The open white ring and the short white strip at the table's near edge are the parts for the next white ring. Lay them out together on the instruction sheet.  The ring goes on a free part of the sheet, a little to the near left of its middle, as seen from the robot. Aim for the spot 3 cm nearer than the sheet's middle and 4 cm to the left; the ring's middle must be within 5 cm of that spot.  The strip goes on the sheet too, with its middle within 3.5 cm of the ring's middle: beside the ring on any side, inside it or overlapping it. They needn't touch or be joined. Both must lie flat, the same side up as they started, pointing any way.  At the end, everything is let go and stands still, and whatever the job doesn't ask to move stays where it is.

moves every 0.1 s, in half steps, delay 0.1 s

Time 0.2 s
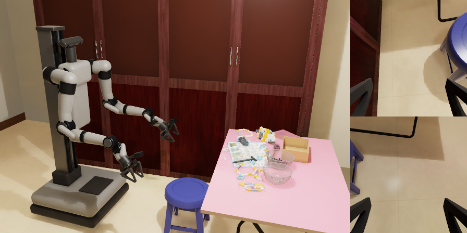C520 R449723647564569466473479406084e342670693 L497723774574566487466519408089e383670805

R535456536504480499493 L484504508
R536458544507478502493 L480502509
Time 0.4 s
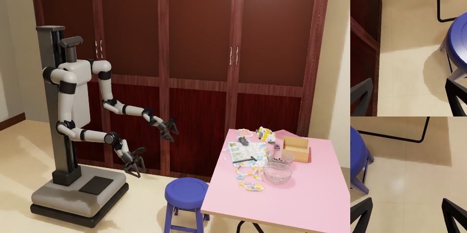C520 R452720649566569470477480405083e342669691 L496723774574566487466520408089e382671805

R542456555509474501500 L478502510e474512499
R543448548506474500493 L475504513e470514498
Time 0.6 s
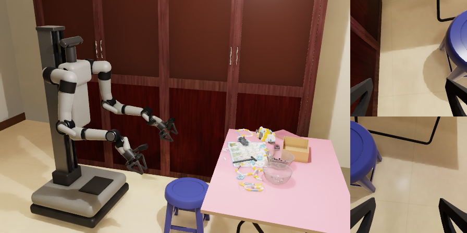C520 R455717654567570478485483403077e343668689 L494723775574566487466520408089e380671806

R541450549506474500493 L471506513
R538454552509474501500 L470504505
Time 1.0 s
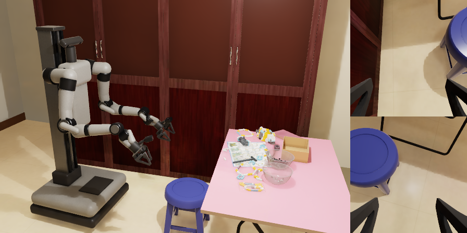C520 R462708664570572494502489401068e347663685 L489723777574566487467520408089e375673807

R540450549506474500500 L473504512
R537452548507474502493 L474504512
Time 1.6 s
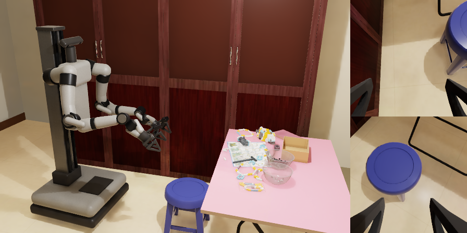C520 R473696677568571516526496404055e355655679 L483723780574566488467520408089e369675809

R518478525504488500494 L491502499
R518480525504488500500 L493500498
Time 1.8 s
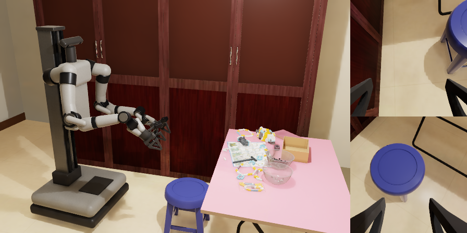C520 R474694679567572519530497405051e357654679 L482723780574566488467520408089e368675809

R516480522502490499500 L494500500
R514484520502492499500 L494500500
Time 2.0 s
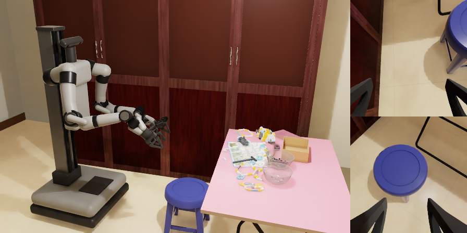C520 R475693680566572521533498406049e358652678 L482723780574566488467520408089e367675809

R512486521502492499500 L494502502
R511486517504492499500 L496502501
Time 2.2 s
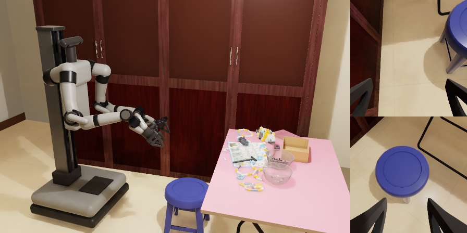C520 R476692681565572523535499406049e359651678 L482723780574566488467520408089e367675809

R511486519502492499500 L496500501
R511486517502494499500
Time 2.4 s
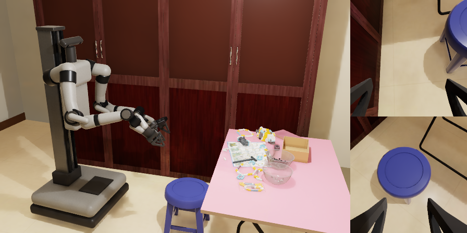C520 R477691682565572525537499407049e360650678 L481723780574566488467520408089e367675809

R508490516
R504494511
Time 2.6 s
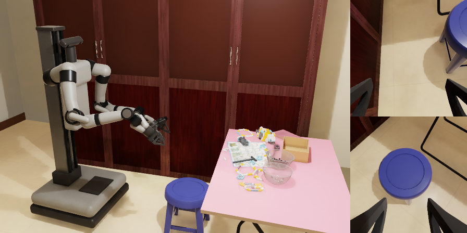C520 R478690683565572526538500407049e361650678 L481723780574566487467520408089e367675809

R501498508
R501498508
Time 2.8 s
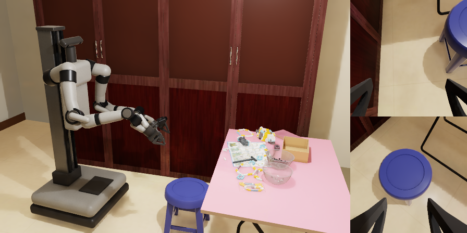C520 R478690683565572526538500407049e361650678 L481723780574566487467520408089e366675809

R501498508
R501498508
R503498508
R502496506
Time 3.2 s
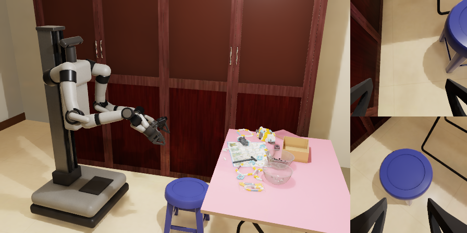C520 R478690684565572527538500408049e361650678 L481723780574566487467520408089e366675809

R501498502
hold
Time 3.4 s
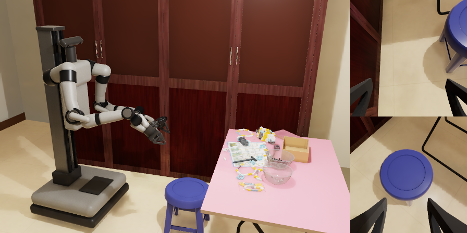C520 R478690684565571527538500408049e361649678 L481723780574566487467520408089e366675809

hold
B505501501
B510503501
B514504501
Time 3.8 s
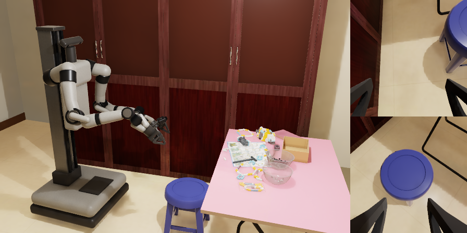C520 R478690684565571527538500408049e362649678 L481723780574567487467520408089e367675809

B518505500
B519505500
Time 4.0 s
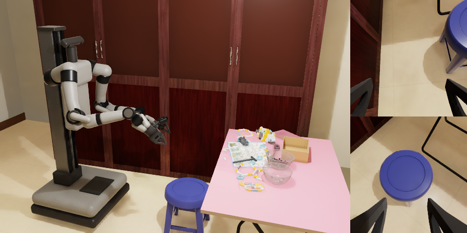C520 R480690684565571527538500408049e363649677 L483723780574567487467520408089e368675809

B519505500
B519505500
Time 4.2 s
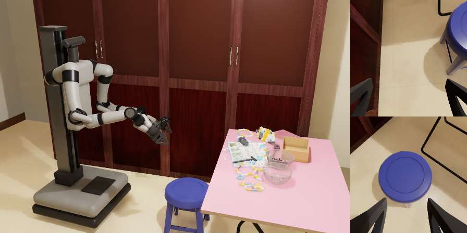C520 R482690684565571527538500408049e365649677 L485723780574567487467520408089e371675808

B519505500
B519506500
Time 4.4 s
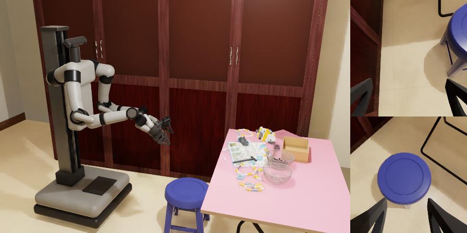C520 R485690683565571527538500408049e368649677 L488723779574567487467520408089e373675808

B519506500
B519506500
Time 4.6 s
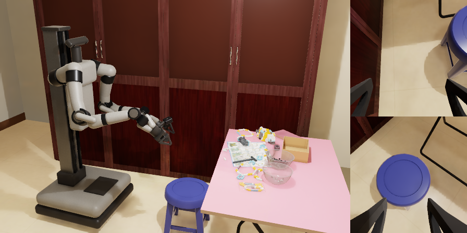C520 R487690683565571527538500408049e370649677 L490723779574567487467520408089e375675808

B519505500
B519505500
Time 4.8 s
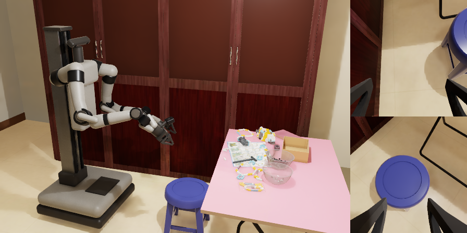C520 R490690683565571527538500408049e373649676 L492723779574567487467520408089e378675808

B519505500
B519506500
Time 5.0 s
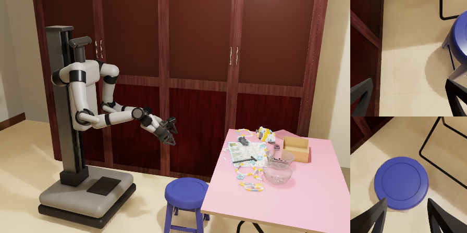C520 R492690683565571527539500408049e375649676 L495723779574567487467520408089e380675807

B519506500
B519506500
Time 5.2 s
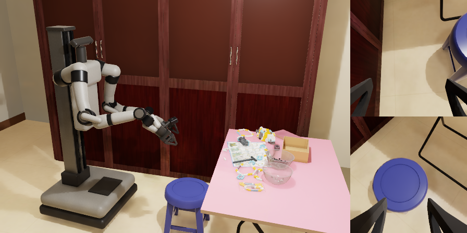C520 R494690682565571527539500408049e378649676 L497723778574567487467520408089e383675807

B519505500
B519505500
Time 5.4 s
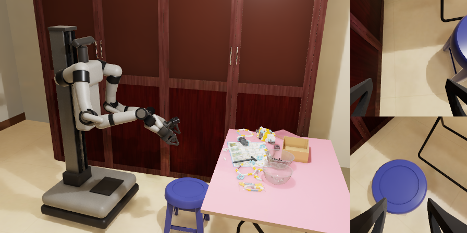C520 R497690682565571527539500408049e380649676 L500723778574567487467520408089e385675807

B519505500
B519505500
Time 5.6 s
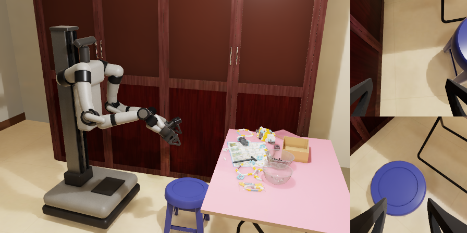C520 R499690682565571527539500408049e382649675 L502723778574567487467520408089e388675806

B519506500
B519506500
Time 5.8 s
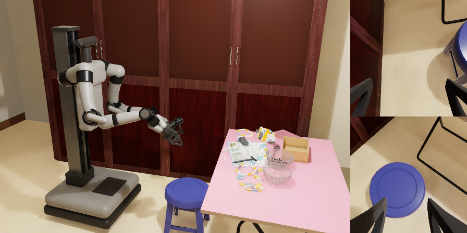C520 R502690682565571527539500408049e385649675 L505723777574567487467520408089e390675806

B519506500
B519505500
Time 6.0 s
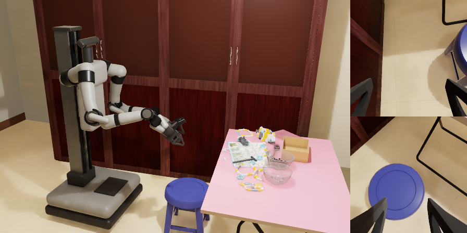C520 R504690681565571527539500408049e387649675 L507723777574567487467520408089e392675806

B519505500
B519505500
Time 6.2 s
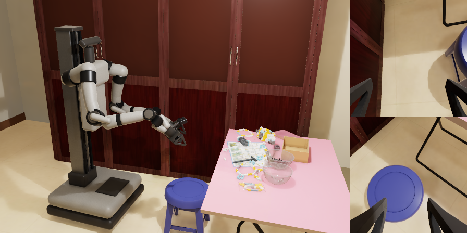C520 R507690681565571527539500408049e390649674 L509723777574567487467520408089e395675806

B519506500
B519506500
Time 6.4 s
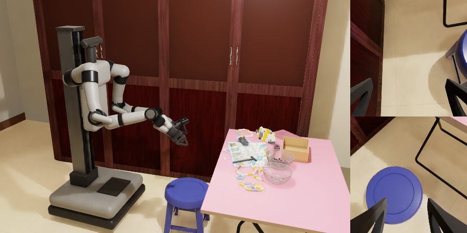C520 R509690681565571527539500408049e392649674 L512723777574567487467520408089e397675805

B519506500
B519505500
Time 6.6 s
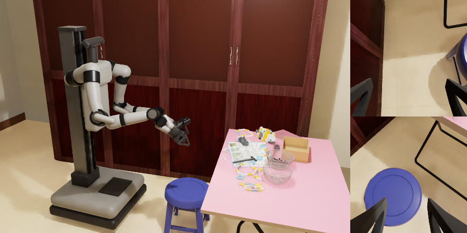C520 R511690680565571527539500408049e395649674 L514723776574567487467520408089e400675805

B519505500
B519505500
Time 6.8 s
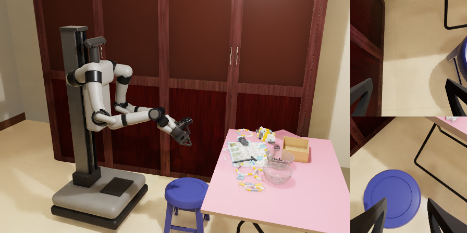C520 R514690680565571527539500408049e397649674 L517723776574567487467520408089e402675805

B519505500
B519506500
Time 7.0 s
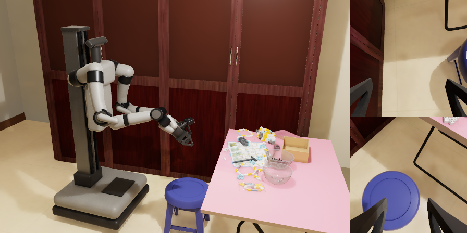C520 R516690680565571527539500408049e399649673 L519723776574567487467520408089e405675804

B519506500
B519506500
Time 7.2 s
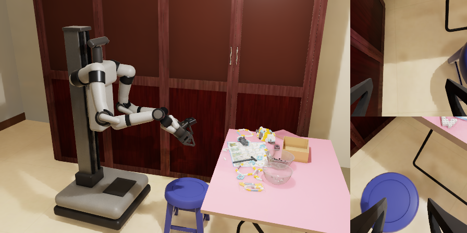C520 R519690680565571527539500408049e402649673 L522723775574567487467520408089e408675804

B519505500
B519505500
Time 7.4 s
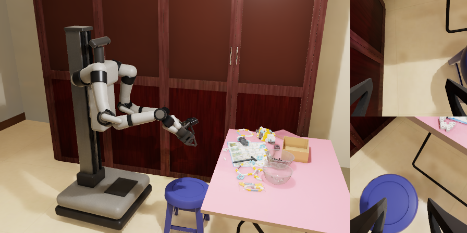C520 R521690679565571527539500408049e404649673 L524723775574567487467520408089e409675804

B519505500
B519506500
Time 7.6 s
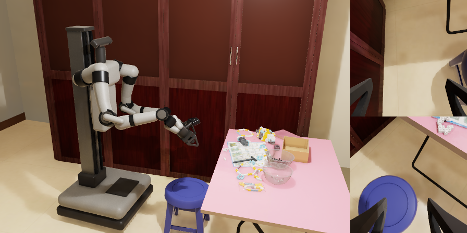C520 R524690679565571527539500408049e407649672 L526723775574567487467520408089e412675804

B519506500
B519506500
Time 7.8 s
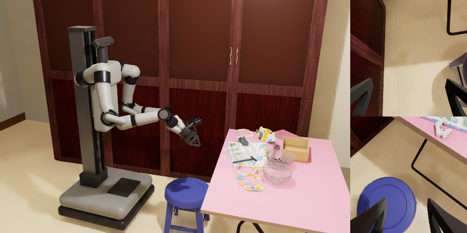C520 R526690679565571527539500408049e409649672 L529723775574567487467520408089e414675803

B519505500
B519505500
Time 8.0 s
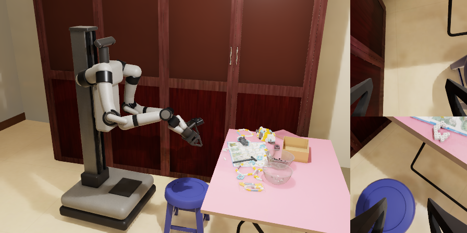C520 R528690679565571527539500408049e412649672 L531723774574567487467520408089e417675803

B519505500
B519505500
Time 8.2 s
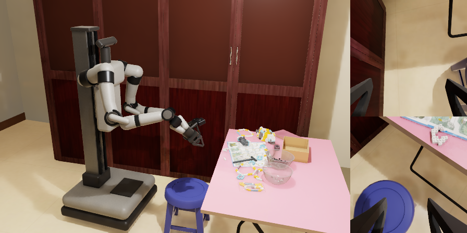C520 R531690678565571527539500408049e415649671 L534723774574567487467520408089e420675803

B519506500
B518506500
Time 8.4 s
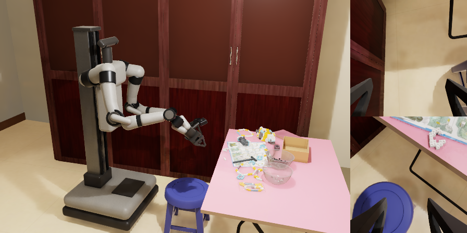C520 R534690678565571527539500408049e417649671 L537723774574567487467520408089e422675802

B518506500
B519505499
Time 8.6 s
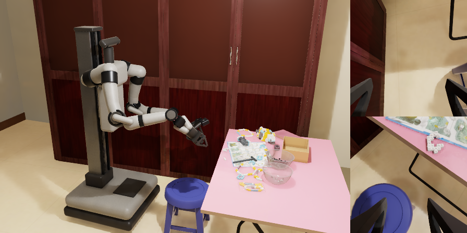C520 R536690678565571527539500408049e419649671 L539723774574567487467520408089e424675802

B519505500
B519505500
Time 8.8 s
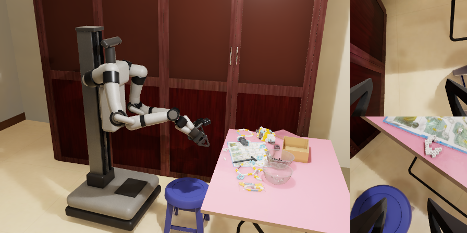C520 R538690677565571527539500408049e421649671 L541723773574567487467520408089e426675802

B519505500
B519506500
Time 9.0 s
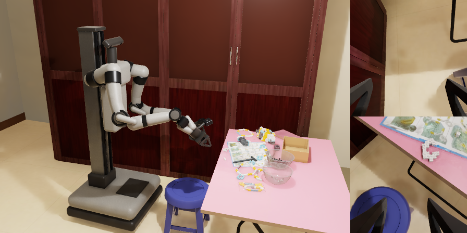C520 R540690677565571527539500408049e424649670 L543723773574567487467520408089e429675802

B519506500
B519506500
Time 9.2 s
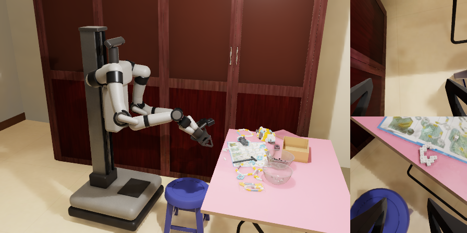C520 R543690677565571527539500408049e426649670 L546723773574567487467520408089e431675801

B519506500
B519505500
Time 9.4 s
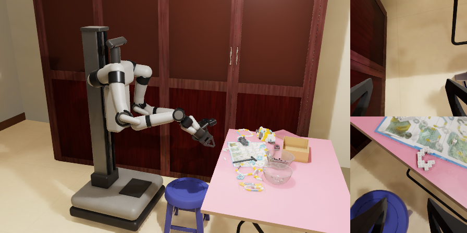C520 R545690677565571527539500408049e428649670 L548723772574567487467520408089e434675801

B519505500
B519505500
